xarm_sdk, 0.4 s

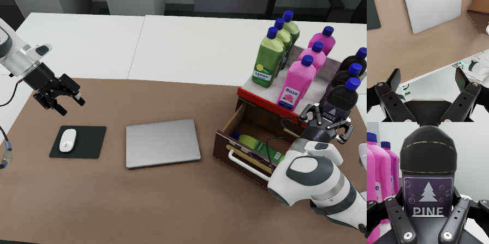R 533 -424 330, 81 -56 18, -57 -82 0, 73. L 479 386 310, -19 -54 -82, 5 -84 55, 88. Camera -4 -7 924, 60 6 -80, 8 -100 -1
right.set_servo_cartesian([533.0, -423.7, 330.0, 1.5, -79.8, 143.7])
right.set_gripper_position(708)
left.set_servo_cartesian([479.1, 386.1, 310.2, 146.3, 10.7, -3.5])
left.set_gripper_position(850)

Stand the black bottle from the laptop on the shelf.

right.set_servo_cartesian([551.6, -429.6, 342.3, -1.5, -77.6, 150.1])
right.set_gripper_position(499)
left.set_servo_cartesian([479.0, 386.1, 310.1, 146.3, 10.7, -3.5])
